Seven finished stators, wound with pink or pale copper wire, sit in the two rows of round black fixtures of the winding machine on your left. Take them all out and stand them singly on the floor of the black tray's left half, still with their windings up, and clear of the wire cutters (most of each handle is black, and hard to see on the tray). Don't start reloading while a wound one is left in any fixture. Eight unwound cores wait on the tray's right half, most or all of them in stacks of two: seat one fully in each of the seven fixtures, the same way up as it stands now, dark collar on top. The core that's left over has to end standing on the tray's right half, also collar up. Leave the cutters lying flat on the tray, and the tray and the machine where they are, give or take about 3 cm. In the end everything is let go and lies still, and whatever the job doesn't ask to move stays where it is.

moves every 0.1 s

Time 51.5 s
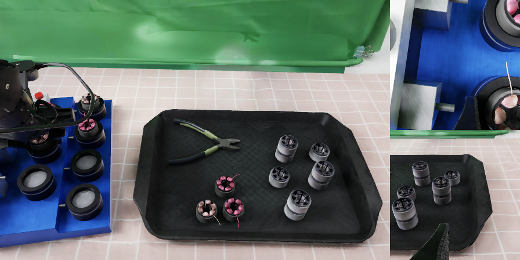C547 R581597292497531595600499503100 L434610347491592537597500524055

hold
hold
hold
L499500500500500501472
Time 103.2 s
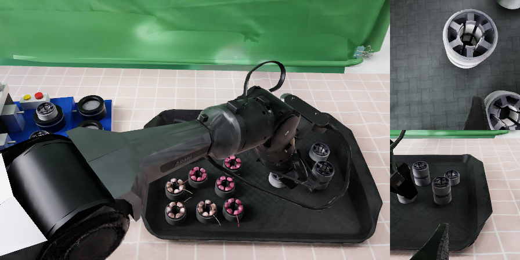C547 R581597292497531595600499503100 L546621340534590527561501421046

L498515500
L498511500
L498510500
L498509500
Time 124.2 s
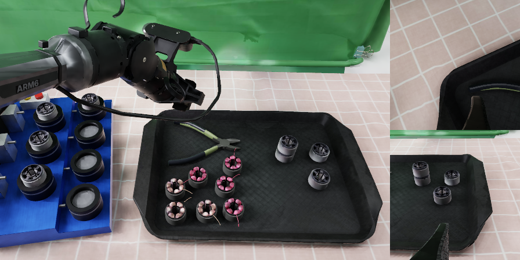C547 R581597292497531595600499503100 L498602367527582551587501451046

L581501478500516500500
L581502478500516500500
L580503478500515500500
L579504478500515500500
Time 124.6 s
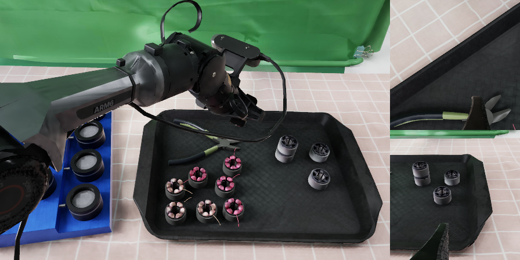C547 R581597292497531595600499503100 L525604361536582545577501437046

L572504479500514500500
L565504481500513500500
L551507485500511500500
L540511487500509500500
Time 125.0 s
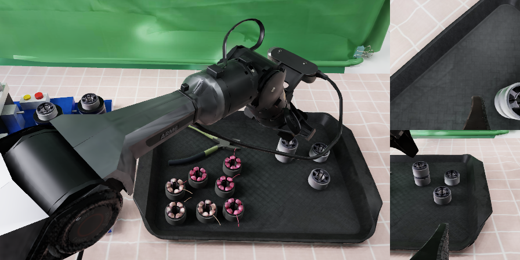C547 R581597292497531595600499503100 L545608356540582540568502427046

L524512491499506500500
L513511494499503500500
L507505496
L505499497
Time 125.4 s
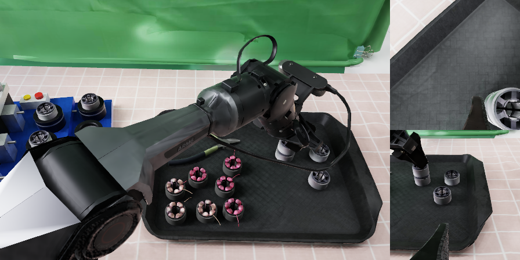C547 R581597292497531595600499503100 L549613355540583538566502425046

L505495497
L505494497
L505494497
L505494497
L504494497
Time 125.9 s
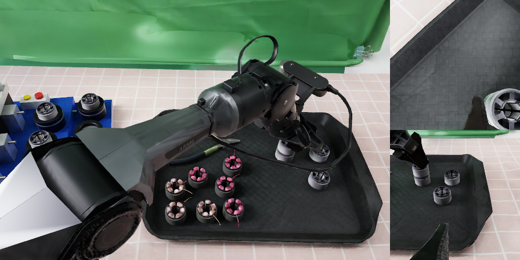C547 R581597292497531595600499503100 L549612354540583538566502425046

L503496498
L502496499
L501496500
L501497500
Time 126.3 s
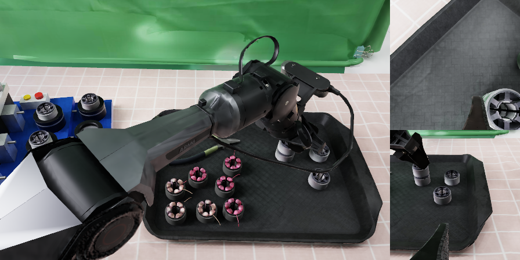C547 R581597292497531595600499503100 L550612354541583537566501425046

L500497500
L500497500
L500497501
hold
hold
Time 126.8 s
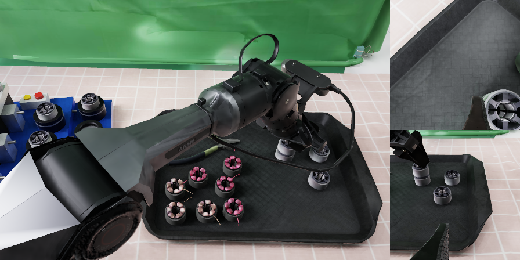C547 R581597292497531595600499503100 L550611354541583538566501425046

hold
L501506500
L501512501
L501518501
L500523500
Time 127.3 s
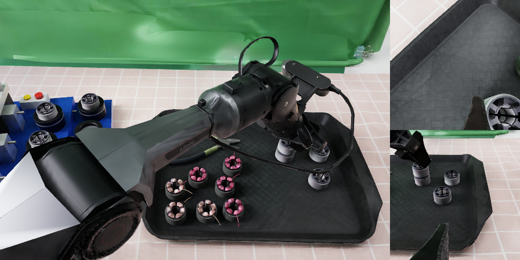C547 R581597292497531595600499503100 L551612355543582539566502425046

L500523499
L499522499
L499518499
L499514499
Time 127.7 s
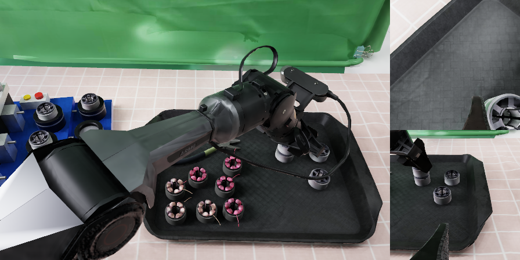C547 R581597292497531595600499503100 L551615355543582539566502425046

L499513499
L499512499
L499511499
L499511499
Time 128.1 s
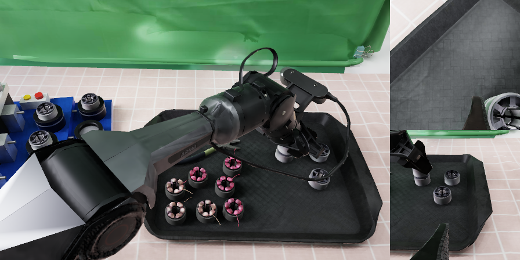C547 R581597292497531595600499503100 L551616355542582538566502425046

L499509499
L499505499
L499502499
hold
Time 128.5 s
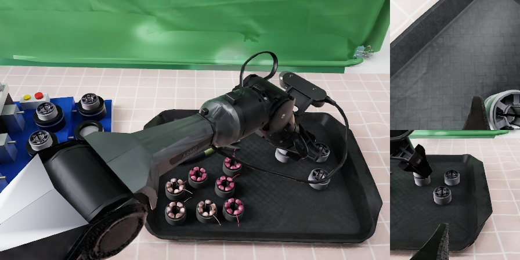C547 R581597292497531595600499503100 L551618354542583538566502425046

hold
hold
hold
hold
L500499500500500499481
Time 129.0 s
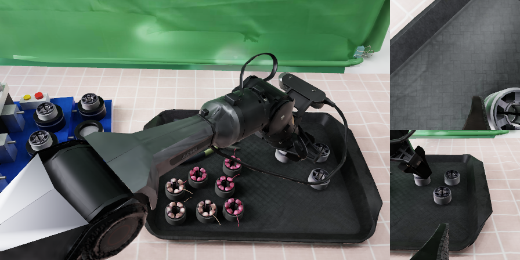C547 R581597292497531595600499503100 L550619354541583538566501424043

L500499501500500499481
L500498500500500500489
L500497501500500500492
L500498501500500500492
L500498500500500500492
L500490500
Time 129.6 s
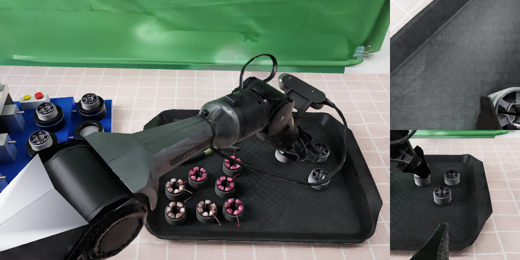C547 R581597292497531595600499503100 L550619354542583538566501425035

L499482501
L481474502501496500490
L462468504501492499490
L438471506502487499490
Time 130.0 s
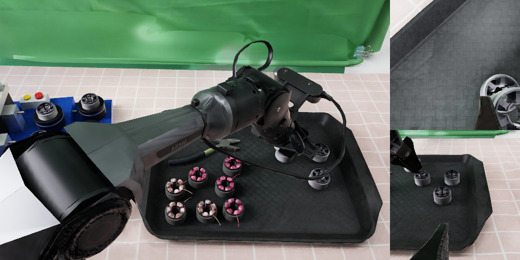C547 R581597292497531595600499503100 L544613352539584537568501427035

L422476512503483498490
L413483515503482498490
L411486515503482498490
L412488513503482498490
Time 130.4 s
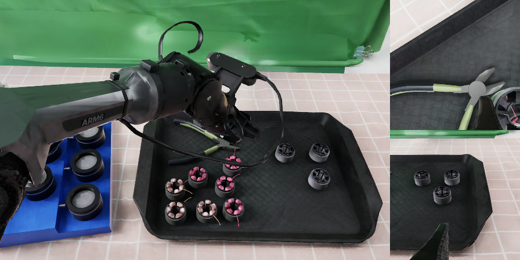C547 R581597292497531595600499503100 L520608354533584544579501439035

L413489512503483498490
L413491511503483499490
L412493510503483499490
L412496509503483499490
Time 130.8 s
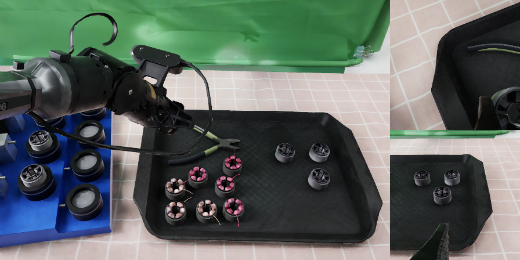C547 R581597292497531595600499503100 L487605357523583551591501458035

L413497509503483499490
L420499508503485500490
L427499507503487500490
L443504506502489500490
